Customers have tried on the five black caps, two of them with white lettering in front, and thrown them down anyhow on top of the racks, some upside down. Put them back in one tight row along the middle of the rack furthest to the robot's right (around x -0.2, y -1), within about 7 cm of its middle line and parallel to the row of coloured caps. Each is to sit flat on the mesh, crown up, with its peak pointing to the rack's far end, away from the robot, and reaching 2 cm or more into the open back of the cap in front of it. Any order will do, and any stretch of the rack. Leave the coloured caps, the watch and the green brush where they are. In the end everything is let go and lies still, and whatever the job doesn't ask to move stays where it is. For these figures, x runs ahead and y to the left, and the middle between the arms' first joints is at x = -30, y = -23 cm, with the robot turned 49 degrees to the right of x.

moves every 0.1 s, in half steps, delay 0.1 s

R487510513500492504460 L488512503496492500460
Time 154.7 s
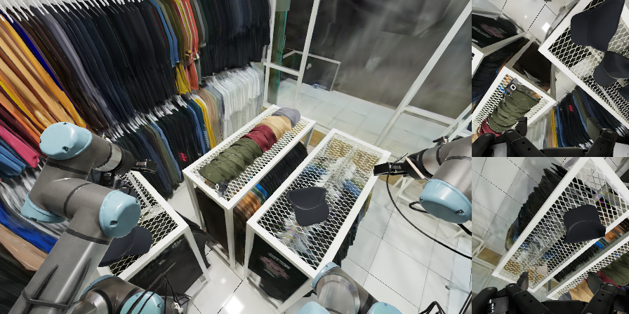C546 R618632355503586550400500506088 L412633362503587549400501503088

R476518526497484506460 L474522504492482497460
R443540553494466518460 L447548505480462496460
R417560577490452527490 L423570505472446494490
R385580600482438541464 L397596503461426493461
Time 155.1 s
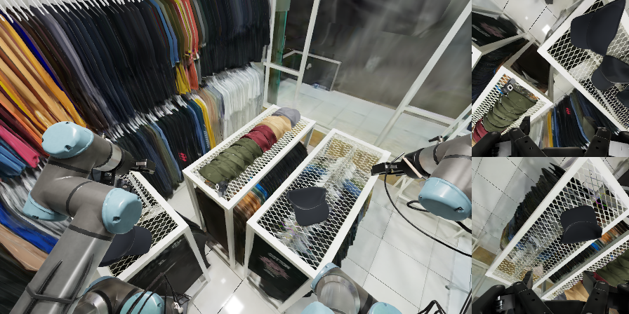C546 R616635358497587549400497500069 L409636362500589546400502496072

R359594618475428552479 L377612501451410492476
R340606629473418554493 L368628498442400493491
R330612632471412554493 L362638498438394495493
R326614633476410550500 L357648500434390496500
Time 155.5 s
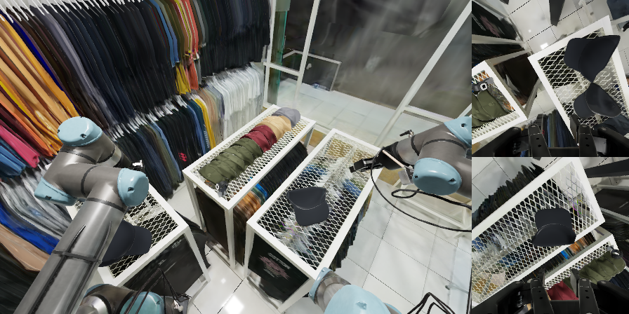C546 R601645371468587537407477473041 L396648363491596526407501462042

R328614631480408546500 L355656501432390498500
R340604627484416543500 L355664503432390498500
R355596620488422541500 L353668505430390498500
R375586599493440536500 L357668507432388498500
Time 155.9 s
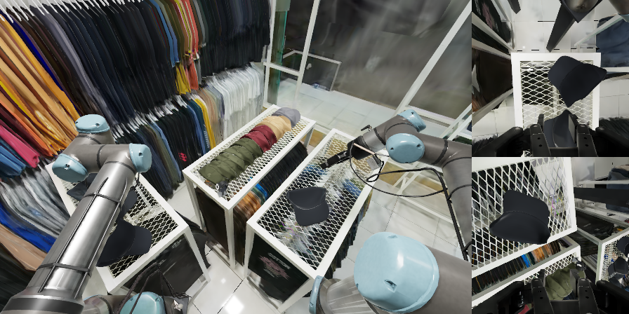C546 R581659387442581511429457445041 L379667363487599493433486427040

R393578579495454530500 L361664510434386496500
R417566553496470520500 L372646513440388495500
R435554532497482514500 L384628516446388493500
R458536518499490508500 L404604518454396494500
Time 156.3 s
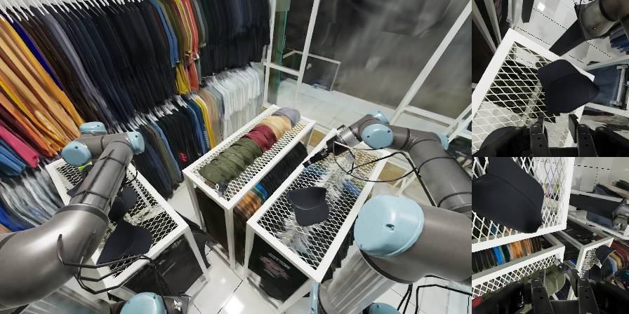C546 R567668397431573496448447433041 L362686365500593463472464411040

R473522510500496504500 L420586519462404495500
R485512507 L440574515470418495500
R492506503 L455566510476430496500
R496504502 L474558502482448496500
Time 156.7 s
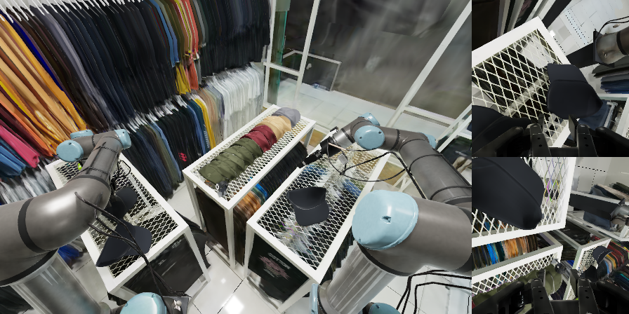C546 R563671399430571493452446432041 L352697366519585452507450414040

L486550495488464497500
L494536495492478497500
L498522496496488500500
L498514498
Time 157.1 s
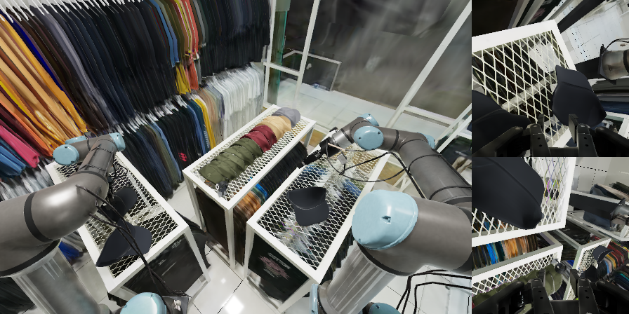C546 R563672399430571493452445432041 L350703366529582451521444419040

L500508498
L500504498
hold
hold
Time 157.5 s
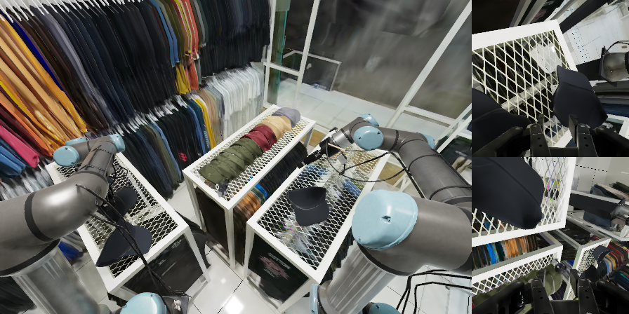C546 R563672399430571493452445432041 L350705366530582451522444420040

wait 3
L505516492
L512530483
L521558466502502498500
L530578450
L535582447504502496500
L535580445506502497500
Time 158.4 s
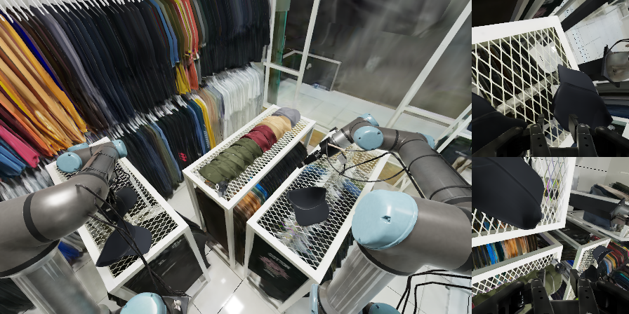C546 R563672399430571493452445432041 L352711362530582451522444420040

L532570453
L528560460
L523548468
L518540475
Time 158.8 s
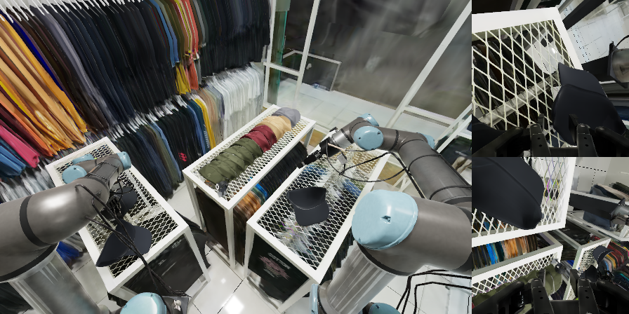C546 R563672399430571493452445432041 L356720356531582452521445419040

L514528483500502500460
L509518491500502500460
L505508494500502500460
L502504498
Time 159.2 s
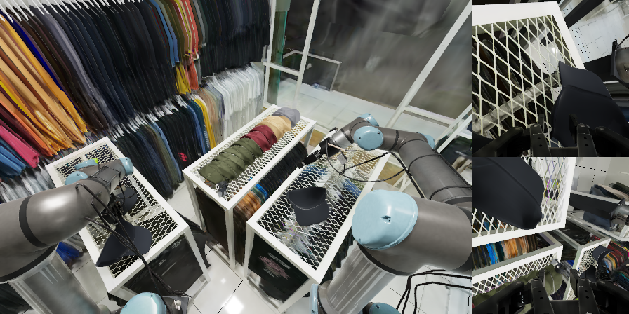C546 R563672399430571493452445432041 L357724354531582452521445419036

L502500500500500502468
L500500500500500502483
L500498502500500502492
L500498502500500500492
